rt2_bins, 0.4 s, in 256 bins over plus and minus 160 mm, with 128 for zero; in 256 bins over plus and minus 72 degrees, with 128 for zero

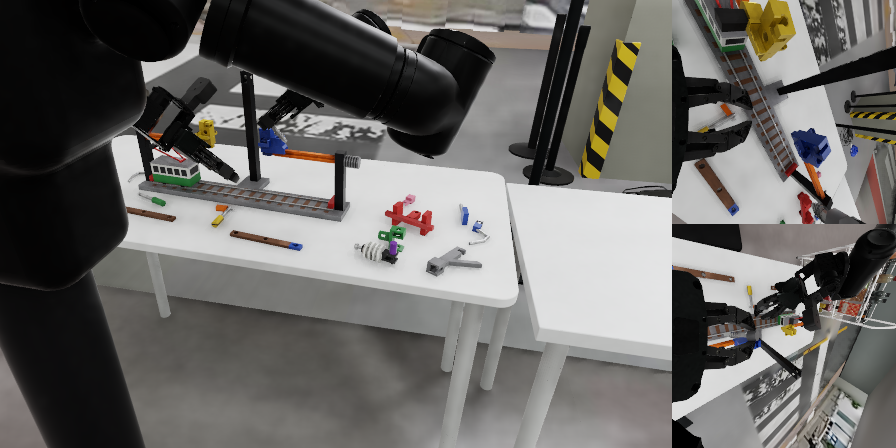R 526 -124 242, 48 68 -56, 88 -33 36, 21. L 540 -14 85, 54 -37 -76, -56 -83 0, 21. Camera -420 -484 559, 84 19 -50, 22 -98 1

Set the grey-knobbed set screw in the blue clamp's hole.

0 143 126 144 156 124 104 255 130 124 126 129 130 128 190
